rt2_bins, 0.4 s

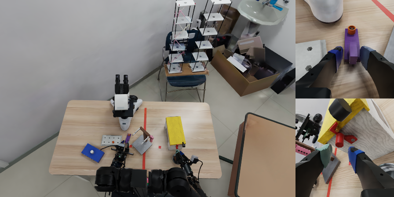R 226 -227 133, 93 31 -18, 9 -69 -72, 25. L 316 143 22, 94 -21 -25, -22 -98 0, 26. Camera -104 -26 1325, 52 1 -85, 3 -100 1

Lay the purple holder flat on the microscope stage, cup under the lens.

0 128 128 128 128 128 128 189 129 128 127 128 128 128 255
